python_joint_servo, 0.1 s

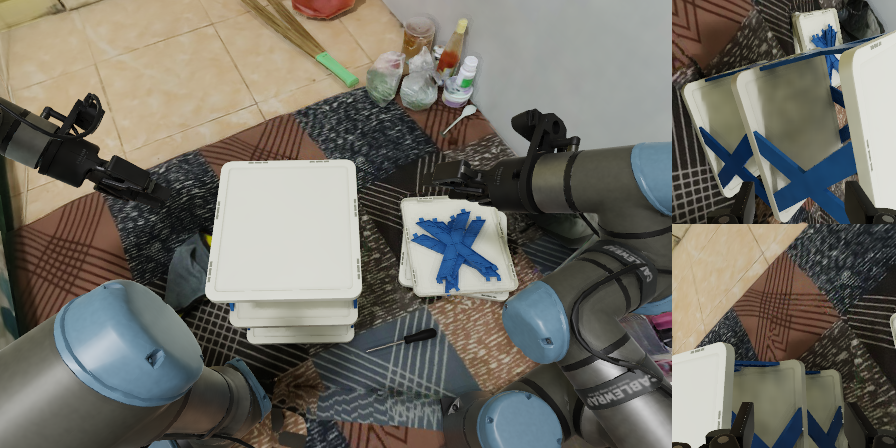R joints -67 -52 -126 -50 107 43, 366 -206 391, 49 51 -71, -7 -79 -61, 62. L joints -54 -91 -91 -129 62 68, 413 273 344, -17 -74 -65, -28 -60 75, 62. Camera 27 -3 943, 46 -4 -89, -9 -100 0
right.servo_j([-1.165, -0.902, -2.208, -0.874, 1.874, 0.748])
right.gripper.move(0.062)
left.servo_j([-0.950, -1.587, -1.581, -2.260, 1.074, 1.179])
left.gripper.move(0.062)

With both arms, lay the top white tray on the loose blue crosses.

right.servo_j([-1.130, -0.886, -2.289, -0.738, 1.979, 0.894])
right.gripper.move(0.056)
left.servo_j([-0.991, -1.757, -1.487, -2.468, 1.023, 1.310])
left.gripper.move(0.056)
